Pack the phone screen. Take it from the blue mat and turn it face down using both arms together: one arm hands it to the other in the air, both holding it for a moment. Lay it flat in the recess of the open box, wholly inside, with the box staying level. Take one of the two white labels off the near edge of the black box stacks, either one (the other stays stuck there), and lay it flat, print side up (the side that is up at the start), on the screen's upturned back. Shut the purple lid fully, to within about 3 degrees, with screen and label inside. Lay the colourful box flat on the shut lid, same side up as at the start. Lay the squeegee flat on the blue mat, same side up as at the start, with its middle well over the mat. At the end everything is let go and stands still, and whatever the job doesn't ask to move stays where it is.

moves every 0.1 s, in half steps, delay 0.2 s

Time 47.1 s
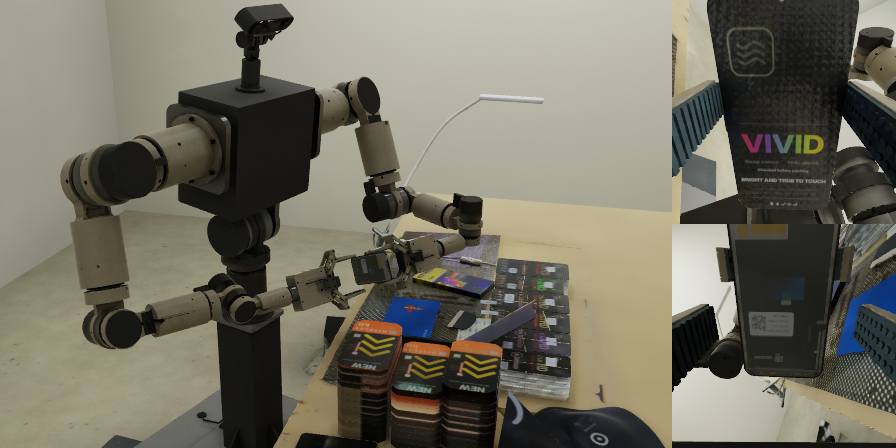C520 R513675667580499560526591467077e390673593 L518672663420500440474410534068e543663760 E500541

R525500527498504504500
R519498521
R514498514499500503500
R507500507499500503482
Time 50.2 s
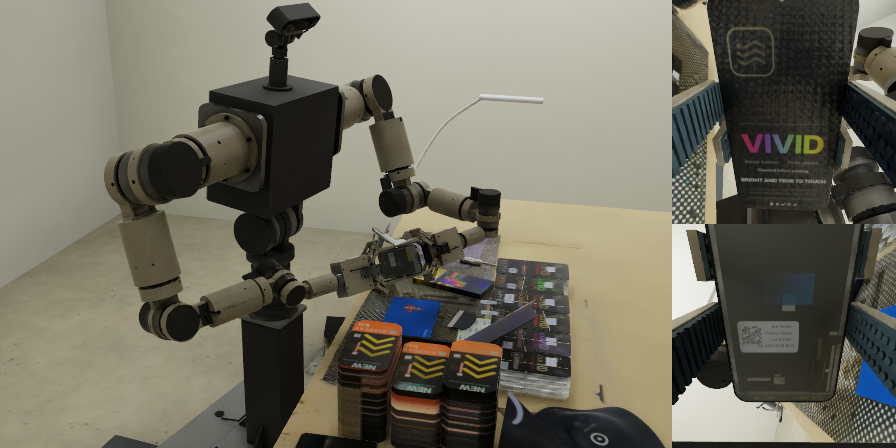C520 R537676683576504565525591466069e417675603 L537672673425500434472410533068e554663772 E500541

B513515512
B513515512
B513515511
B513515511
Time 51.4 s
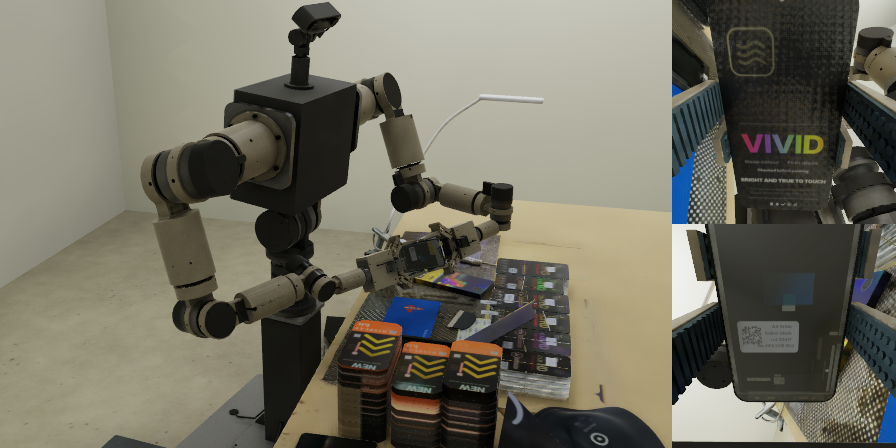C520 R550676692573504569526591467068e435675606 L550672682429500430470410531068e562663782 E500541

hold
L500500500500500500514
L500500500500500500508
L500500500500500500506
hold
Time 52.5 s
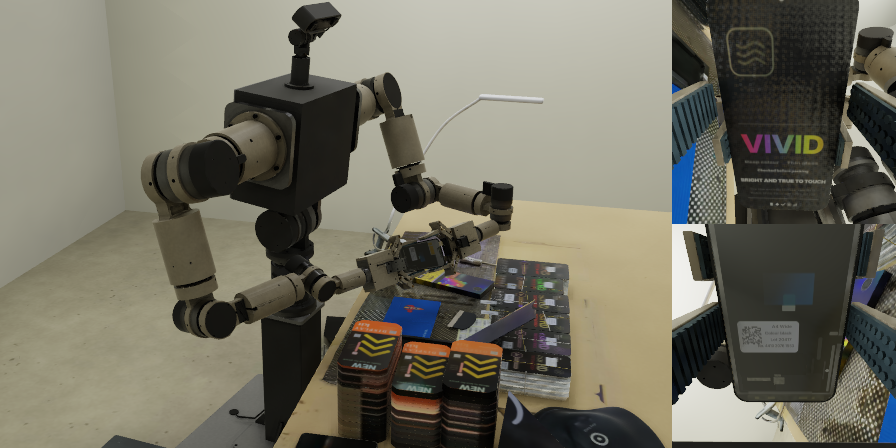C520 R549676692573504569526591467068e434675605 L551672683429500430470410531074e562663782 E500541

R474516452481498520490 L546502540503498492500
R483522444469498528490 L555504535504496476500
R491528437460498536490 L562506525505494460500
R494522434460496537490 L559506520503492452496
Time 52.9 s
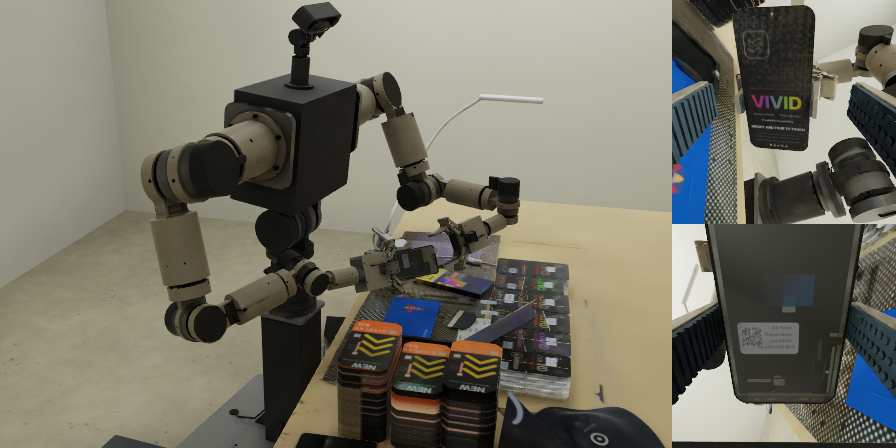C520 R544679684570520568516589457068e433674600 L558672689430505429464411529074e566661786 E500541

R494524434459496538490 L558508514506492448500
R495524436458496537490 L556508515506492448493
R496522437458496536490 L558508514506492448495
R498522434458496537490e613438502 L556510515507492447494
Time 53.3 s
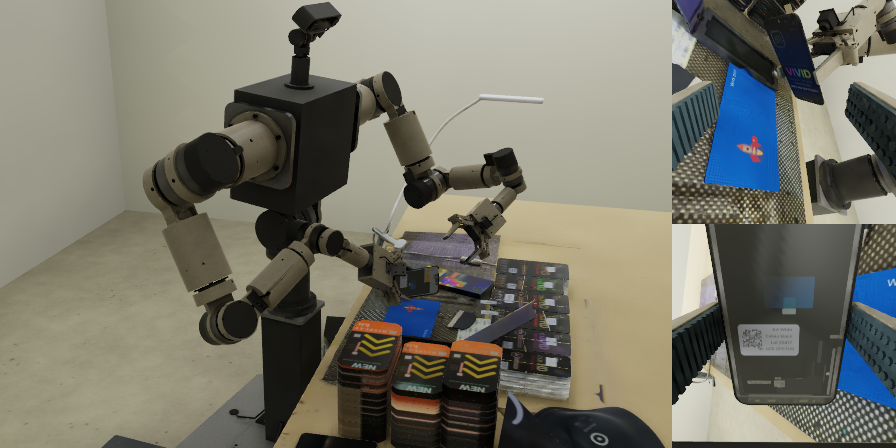C520 R541687669555562556491571430068e451668592 L572674693441533426432430523071e571659793 E500541

R496522437459496538490e601438519 L558508514505492446500
R492524439459496538490 L556508515506492448494
R493524436458496537490 L556508515506492448495
R496526442461496535490 L548506512505494455494
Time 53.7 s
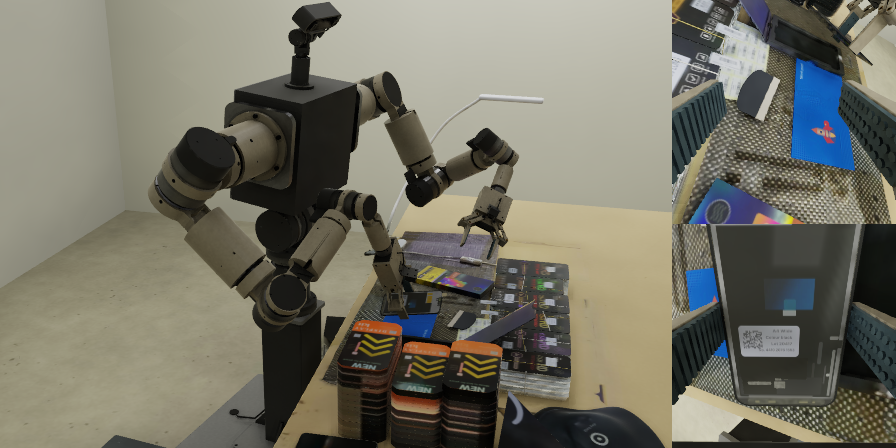C520 R539694654529590531476539411069e474654592 L585676696465556425408464515065e573658798 E500541

R494528447465498533490e549464563 L538506510506494462500
R497536462476500523490e520494559 L526504507503496474500
R497540490488498512490 L513504503502498486500
R499536494494498505490 L507502501501498493500
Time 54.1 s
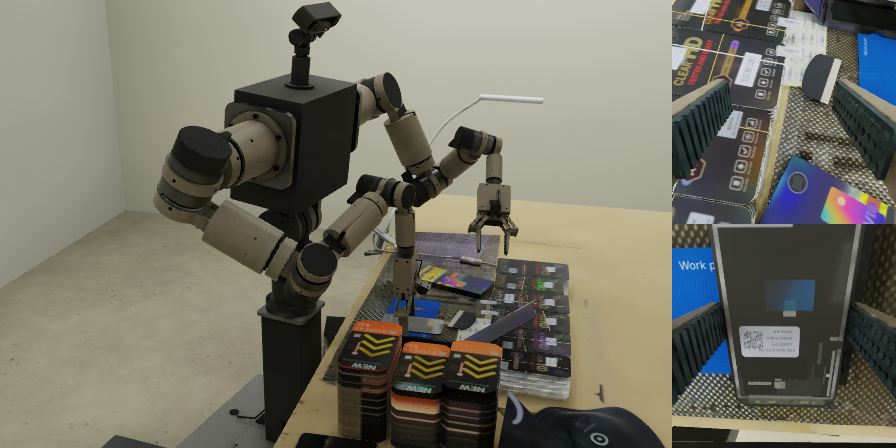C520 R538701641504600504473505404069e487644601 L596677699490567426401496510060e572659802 E500541

R500528500
R497516499
R499504498e495510507
Re495508509
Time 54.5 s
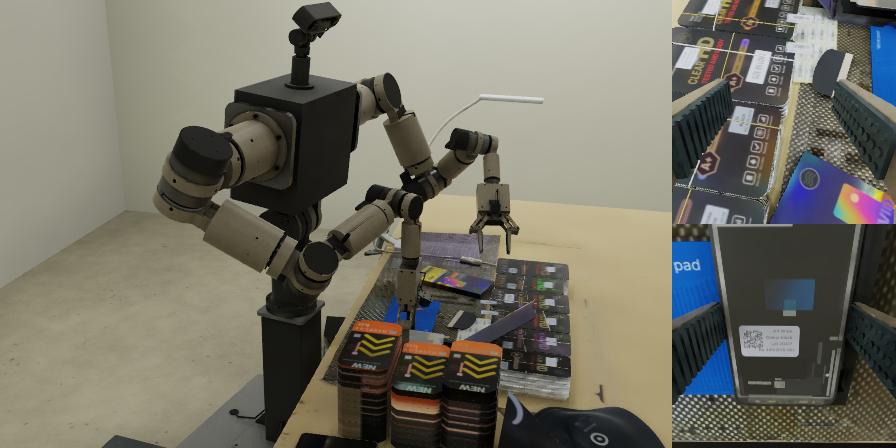C520 R538707640500600500473500404069e488645605 L597678699494567426400501509060e572660802 E500541

hold
hold
hold
hold
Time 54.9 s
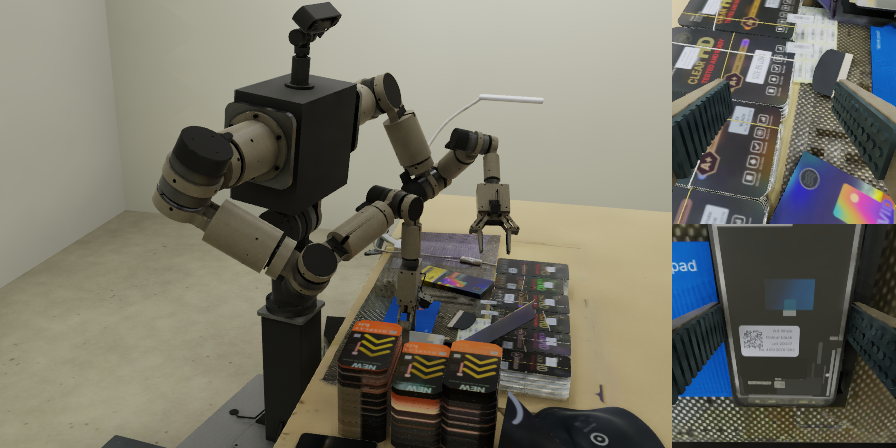C520 R538708639500600500473500404069e487646606 L597678699494567426400501509060e572660802 E500541

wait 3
R499504498
R498508496500502500490
R498508496
R500508496
R500506496
Re494508505
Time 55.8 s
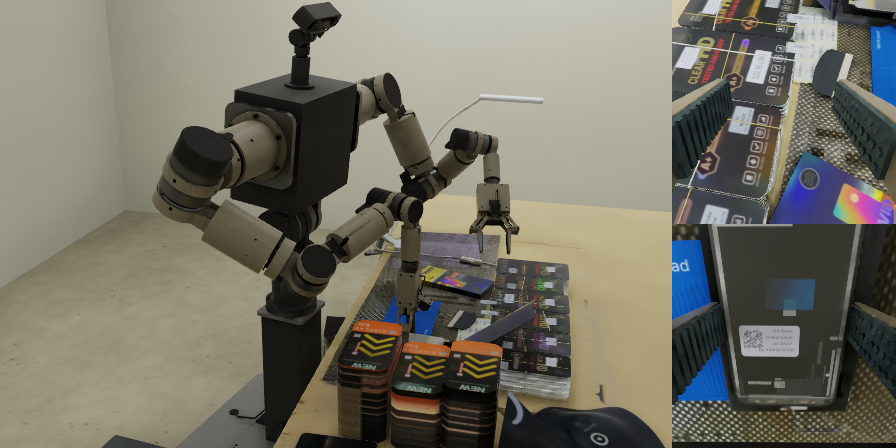C520 R538709639500600500473500404069e486647606 L597678699494567426400501509060e572660802 E500541

Re495508507
hold
hold
hold
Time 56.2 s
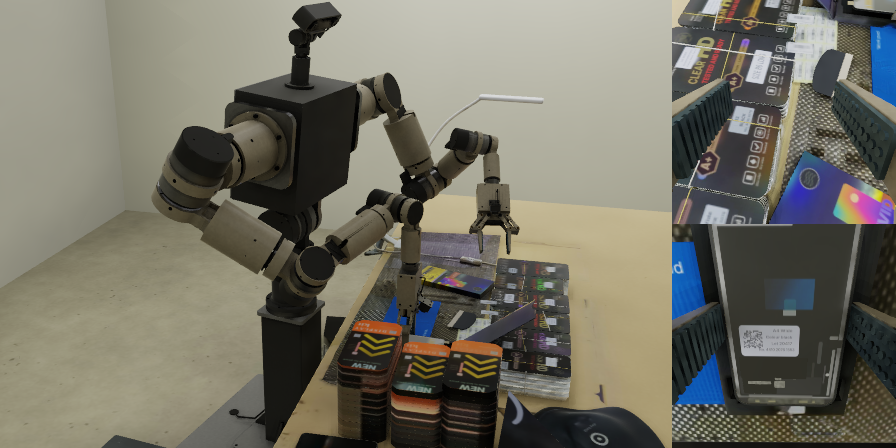C520 R538710638500600500473500404068e486648606 L597678699494567426400501509060e572660802 E500541

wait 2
R500500500500502500514
R498500501500502500508
R498500501500500500506
hold
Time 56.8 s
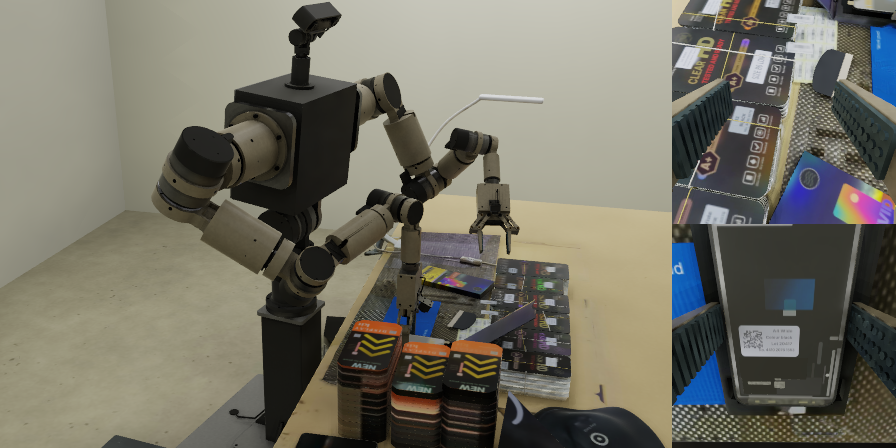C520 R538710638500600500472500404071e486648606 L597678699494567426400501509060e572660802 E500541

hold
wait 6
R500488500
R500478500
R508470507506506495500
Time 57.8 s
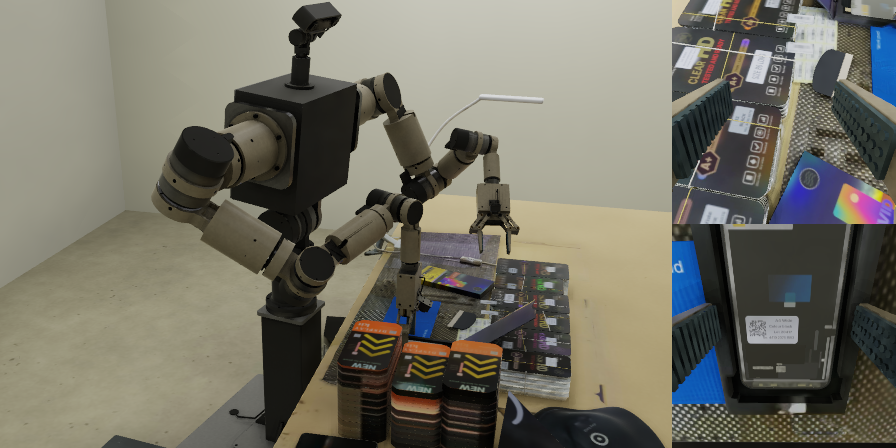C520 R537709638500600500472500404075e486648606 L597678699494567426400501509060e572660802 E500541

R516462514510512488500
R529474523518522478492
R543486533526530472492
R543492537528534471488e450554507
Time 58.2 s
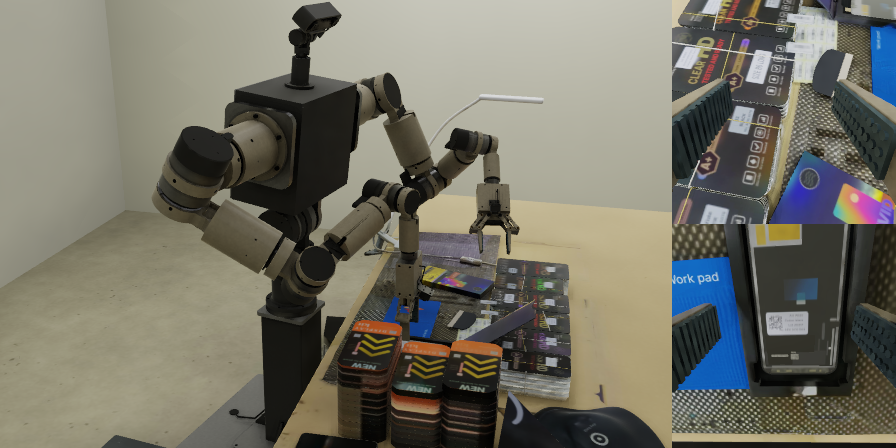C520 R540702641507600506465508407074e485648605 L597678699494567426400501509060e572660802 E500541

R544494539529536468492e440560514
R542496540531534467489
R543496537529534468492
R543498537529534468489
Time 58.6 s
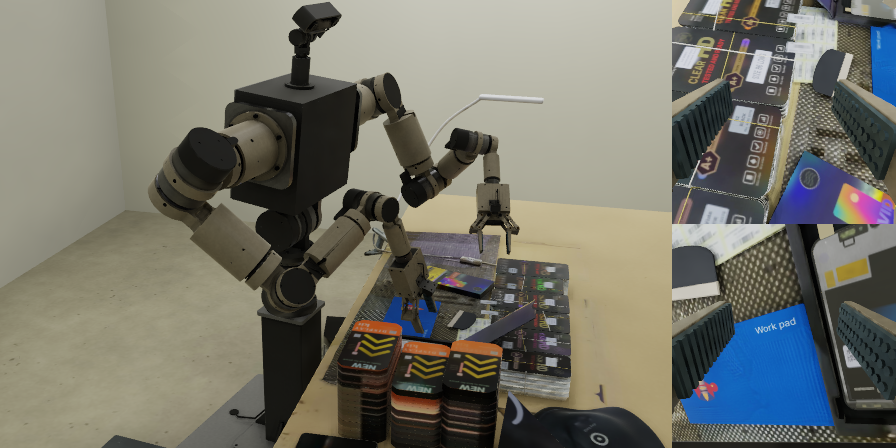C520 R551700649536591522448539424061e474659606 L597678700494567426400501508060e572660803 E500541

R541498538529534468492
R538498537530536470489
R541498538530534470492
R539498539529534468489
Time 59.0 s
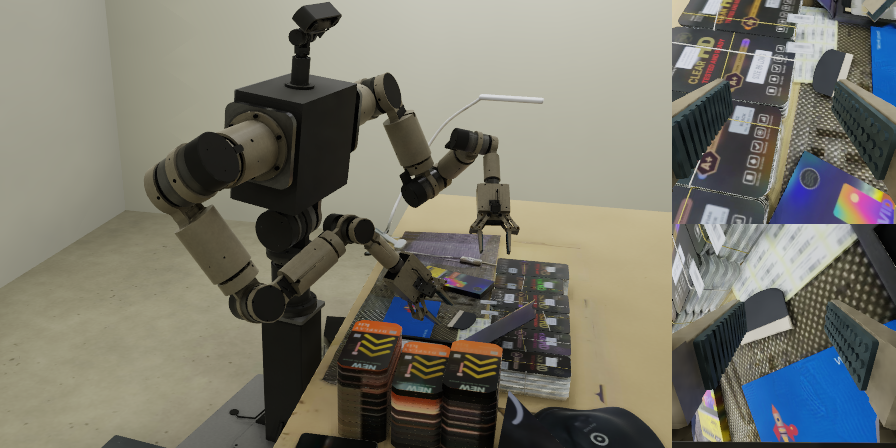C520 R562698657565571526445568451047e458669613 L597678699494567426400501509060e572660802 E500541

R539498539529534468493
R540504536525530474491
R543504533523526478494
R546508526514516488495e520484541
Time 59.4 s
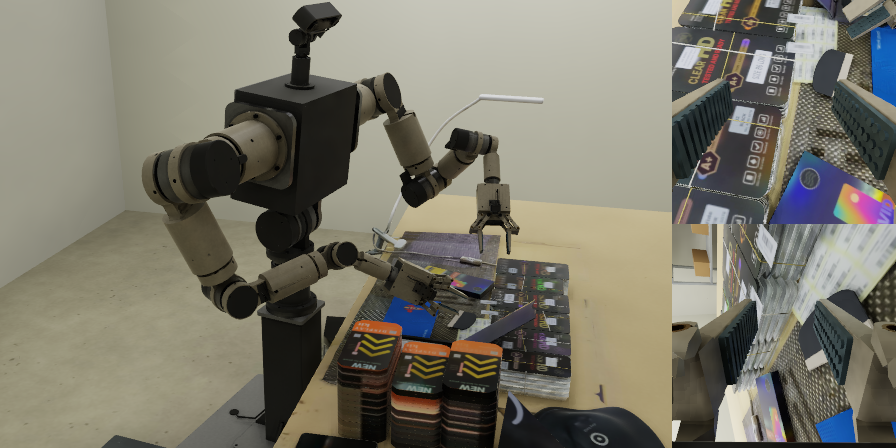C520 R573696665587546519457589483035e445673629 L597678699494567426400501509060e572660802 E500541

R550516516507508496500e551488499
R544504507
R529504504
R514500502
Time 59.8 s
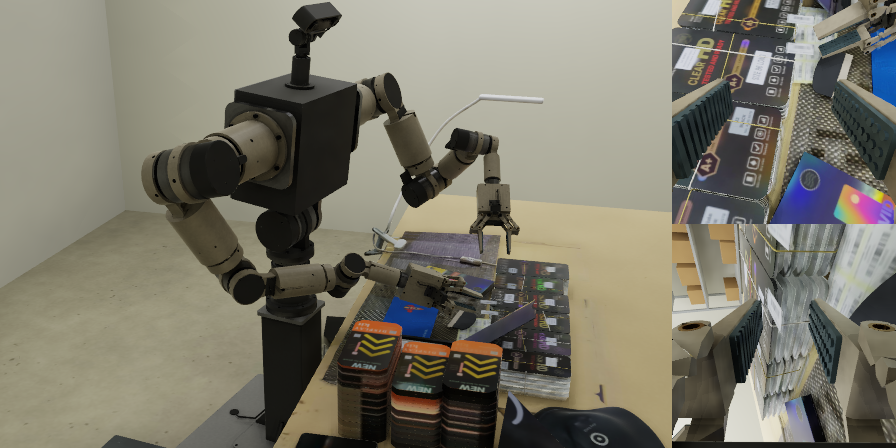C520 R583697670593536513465593496030e447670639 L597678699494567426400501509060e572660802 E500541

Re508502485
Re506502486
hold
hold
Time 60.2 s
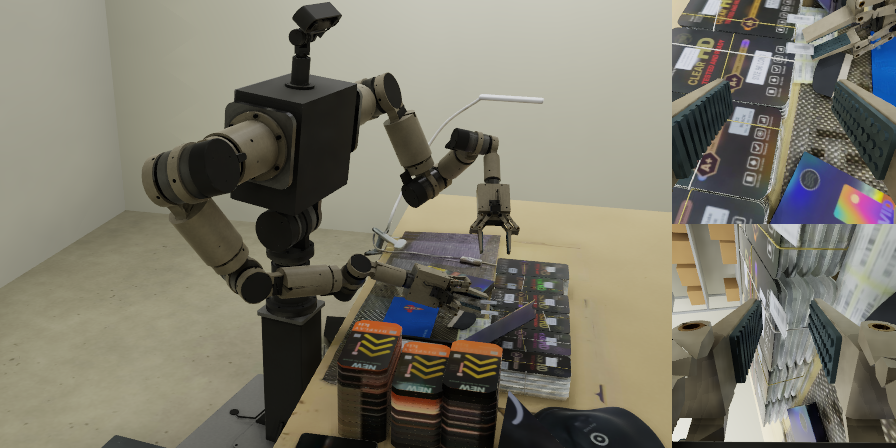C520 R586698670593536513465593496030e451669638 L597678699494567426400501509060e572660802 E500541

hold
hold
hold
R504502503500498500492
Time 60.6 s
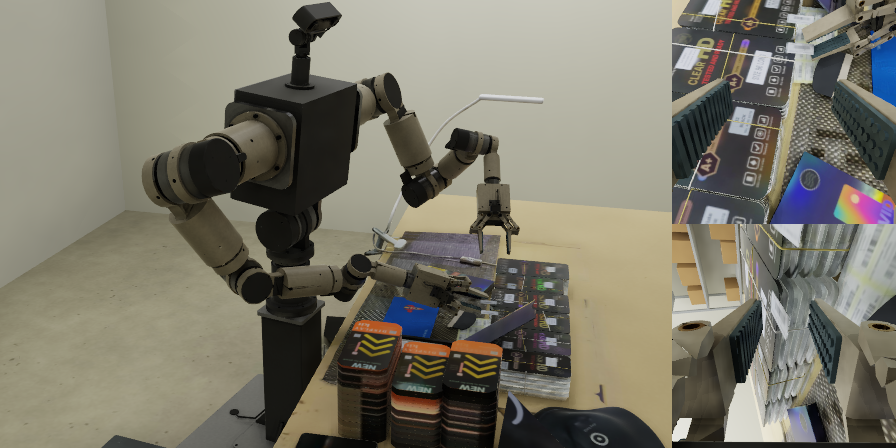C520 R586697670593536513465593496030e451669638 L597678699494567426400501509060e572660802 E500541

R504502504500498500492
R504500504500498500488
R505500506500498500493e520500472
R504500503498500501481e518500473
R501498502498498501484
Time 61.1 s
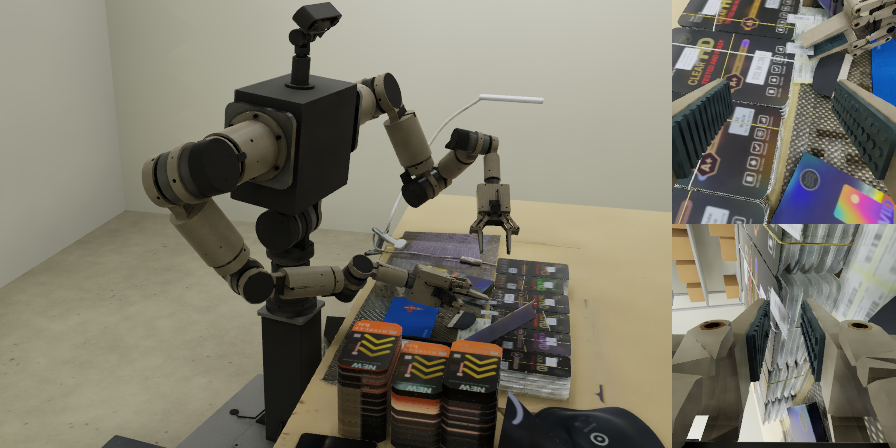C520 R587698671592536514465593496018e452669637 L597678699494567426400501509060e572660802 E500541

R500500500500500500494
R500500500
hold
hold
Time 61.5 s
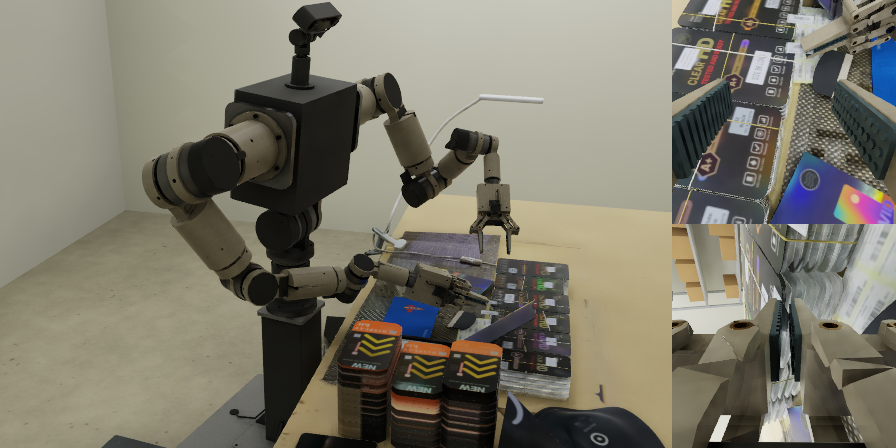C520 R587697671592536514465593495005e454669634 L597678699494567426400501509060e572660802 E500541

R502492499
R503484501
R500474500
R496468500e510502475
R468472494e489512463
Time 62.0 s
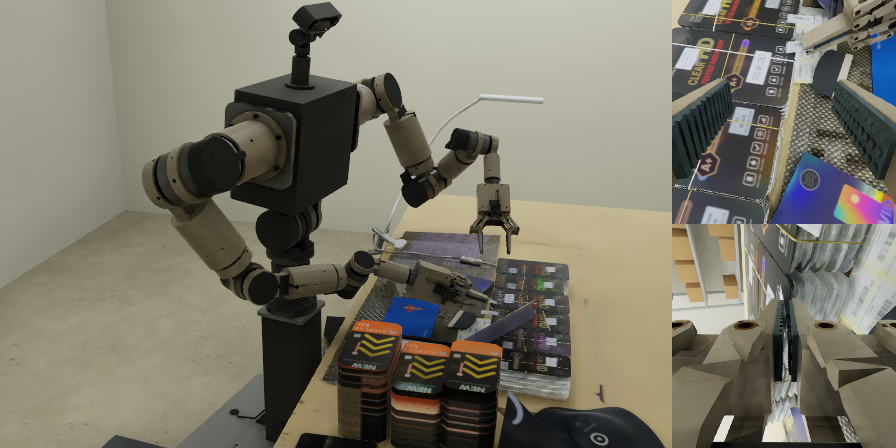C520 R587695671592536514464593495002e454669633 L597678699494567426400501509060e572660802 E500541

R442478486499498503500
R425496461496498515500
R417506436496498524499
R415510426496498529499
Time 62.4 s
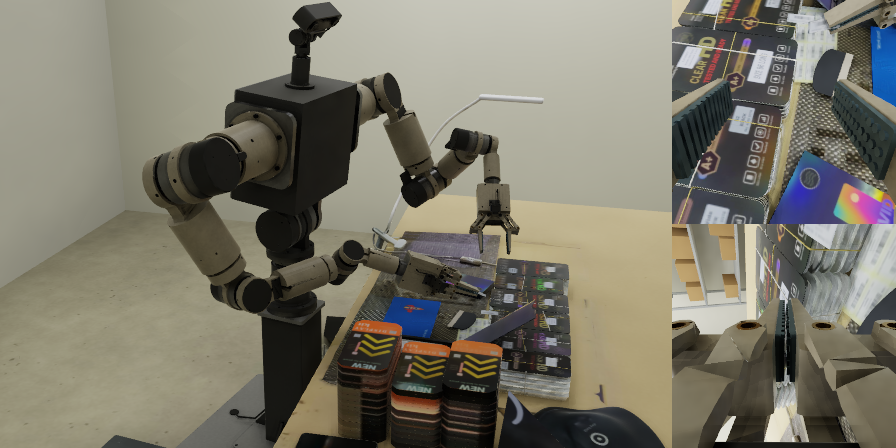C520 R578690668591539514461592494001e450672627 L597678700494567426400501509059e572660803 E500541

R413506422494496529499
R413506422494496528499
R416504423495498527499e482504473
R427510433497498526499e486504485
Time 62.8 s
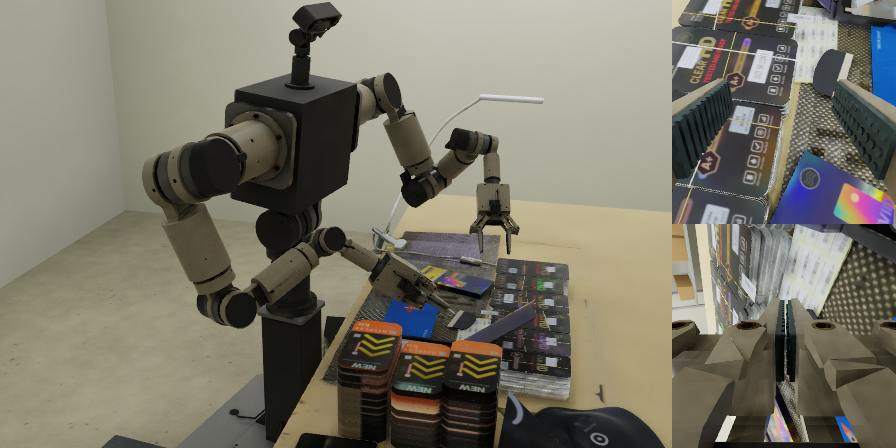C520 R559693652579560514441580490001e444675616 L597678700494567426400501509059e572660803 E500541

R440514445497498521499
R466526468497498513499
R489538483
R495538494
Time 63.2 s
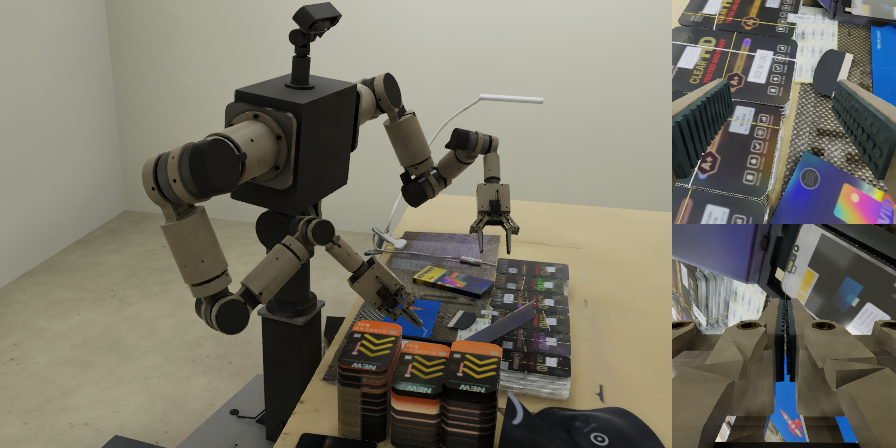C520 R544696638567573513428568487001e441675611 L597678700494567426400501509059e572660803 E500541

R499532498e486504513
R500516500e495502513
R498504501
hold
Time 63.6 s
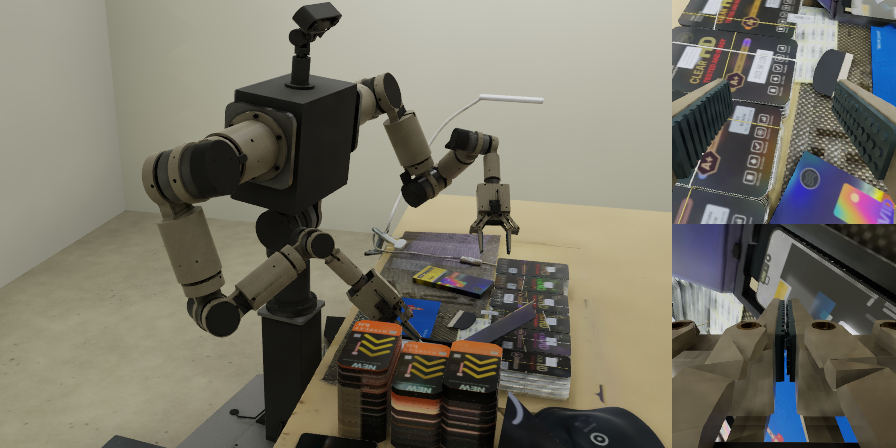C520 R543703637566574513427567486001e437676610 L597678700494567426400501509059e572660802 E500541

hold
R500500500501500502515 L500502491499500503500
R500500500501500502515 L500504482497498504500
R500500500500500500511 L501506462494494505500
L500508445491490509500
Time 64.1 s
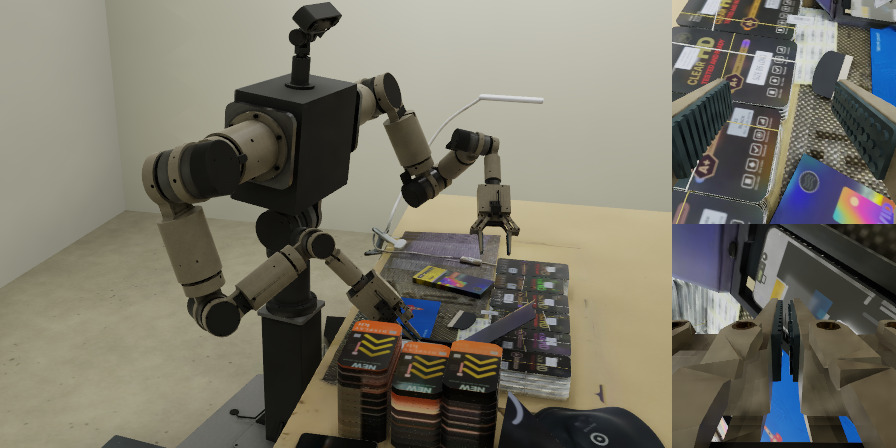C520 R543703637566574513427567486009e437676611 L597678698494567426400499508059e571660801 E500541

R490502498 L496510424486488513500
R480502496 L497514408484486517500
R471500492499504507500 L495516400484484517500
R467500487499506512500e498502519 L496516395482484518500
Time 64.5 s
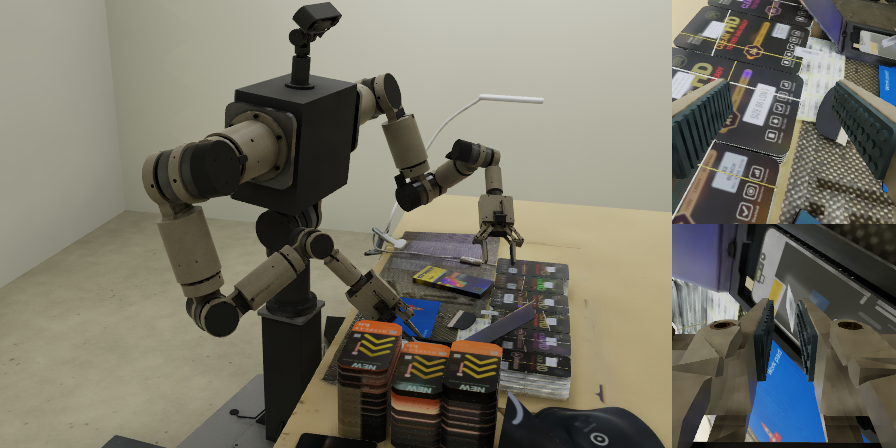C520 R542703636566574513427567486015e436676611 L598680684495559420400492500059e567662793 E500541

R478492473498510523508e549494523 L496516397482484518500
R486488458498516537508 L497518399484484517500
R495478453499520543513 L496516402485484519500
R493476450499522547509 L497512403484484517500
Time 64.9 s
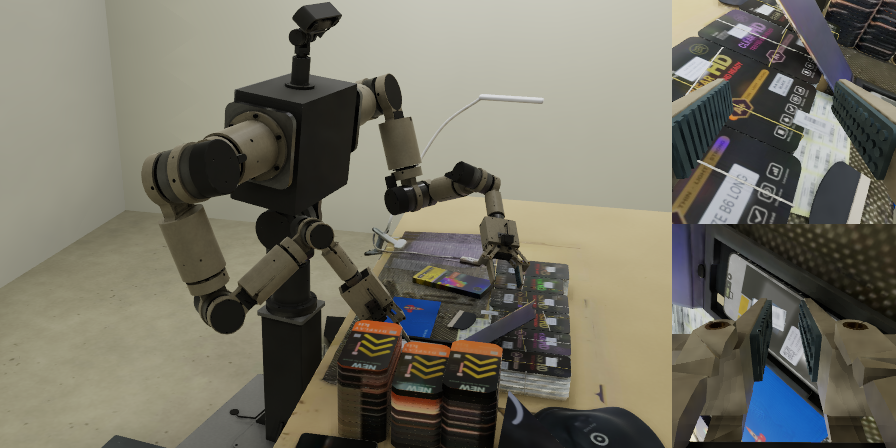C520 R535703631554584507416554491019e442674614 L597683660499547412403478489059e559664779 E500541

R497476457500518540511 L496508419487488513500
R497482462497516535507 L496506437489492510500
R498486474498510523506 L499506458492494506500e513484487
R500490487500506513500e531476473 L499504476496496504500e521488501
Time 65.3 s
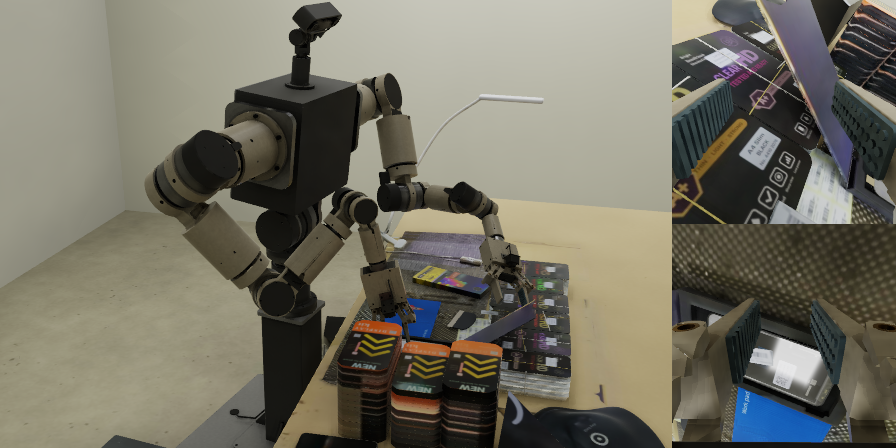C520 R532700620522597500403522505033e467666614 L597686641504537407408465482059e554661767 E500541

R501496493501504506500e514488475 L500504491
R500498496
hold
hold
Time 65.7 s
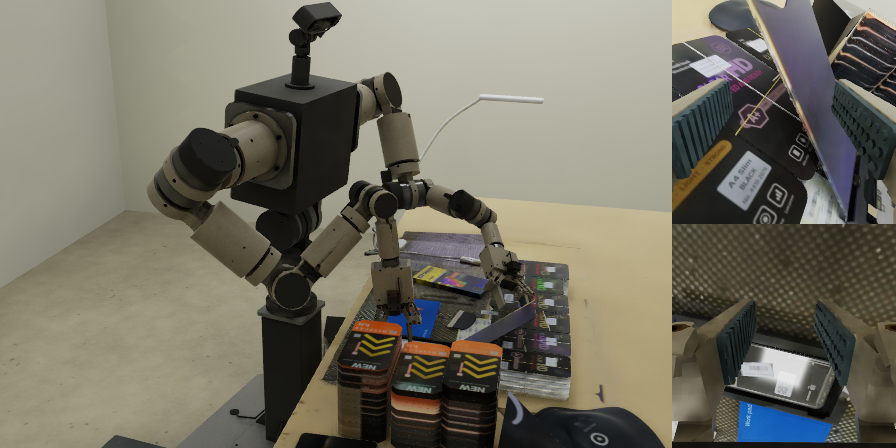C520 R532698617513599499401513509037e474661611 L597687636505534406409462481059e556659765 E500541

hold
L496500488
L493500477
L486494467501502497500
L480490459e514476478
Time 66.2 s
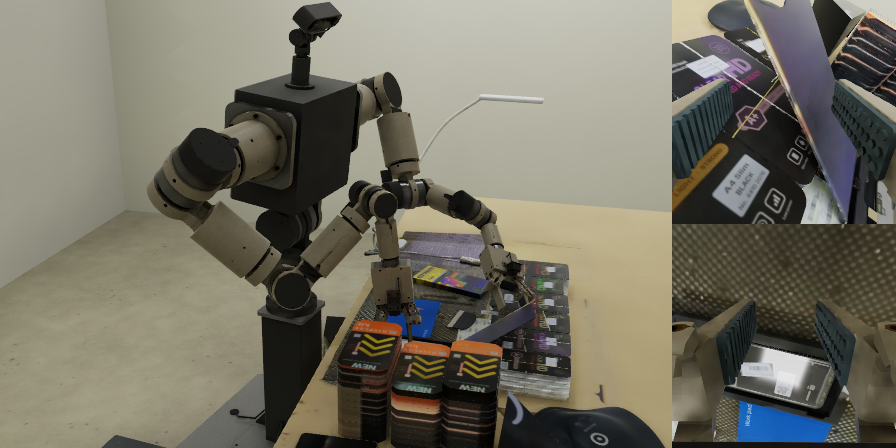C520 R532698617513599499401513509037e474661611 L597687635505534406410462481059e556658764 E500541

L467474483500506491500e509500505
L458462510499512485500
L439454521496518478500
L422454527497524470500
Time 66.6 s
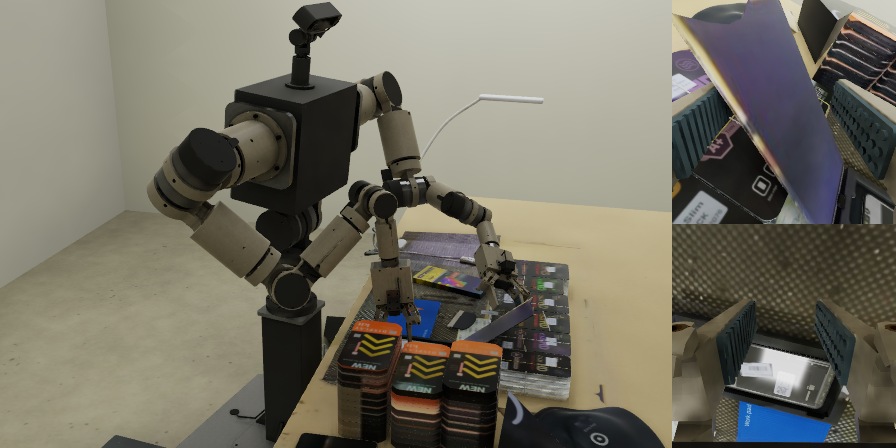C520 R532698617513599499401513509037e474661611 L591682629504534406407467484059e557656762 E500541

L408466535497526466500
L399470539495528462500e505528551
L393494540497528462500e498528550
L392512540496528460500
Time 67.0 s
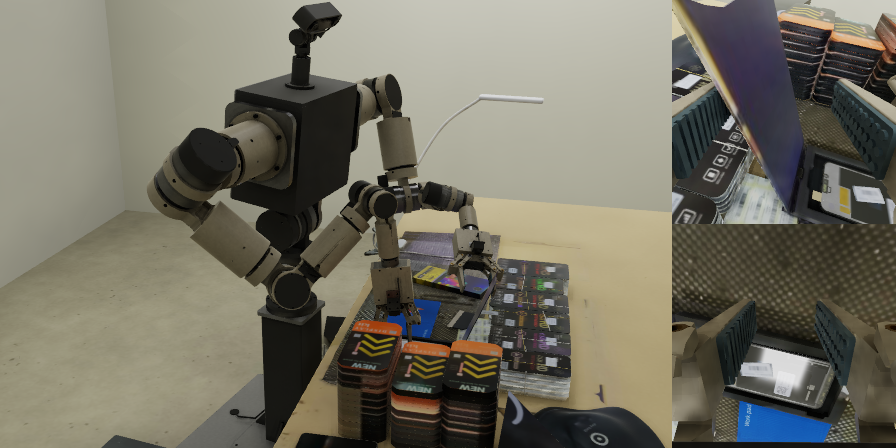C520 R532698617513599499401513509037e474661611 L572673636494532405400491503059e555663771 E500541

L400528536492528457500
L409542532493528454500e469528536
L416562528492526453500e452532530
L419572522489522452500
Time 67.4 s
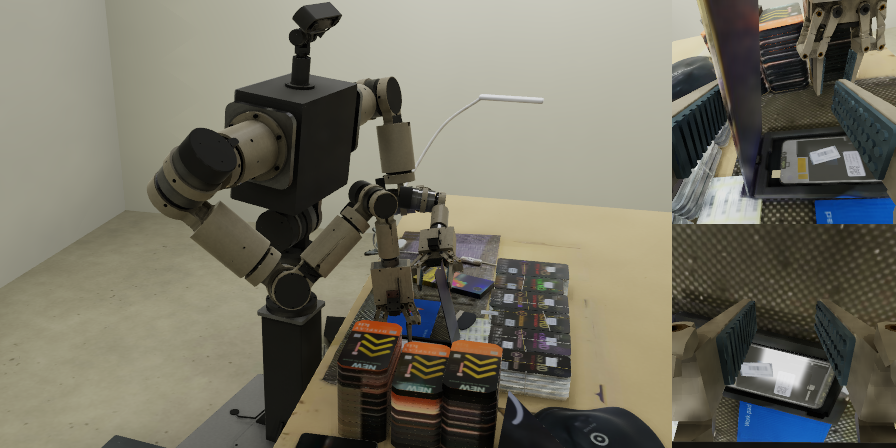C520 R532698617513599499401513509037e474661611 L549676644484531406406525525059e553669781 E500541

L436578516493516459500
L453576512493512468500
L470556515496508478500e461516517
L482540518500506487500e462514514
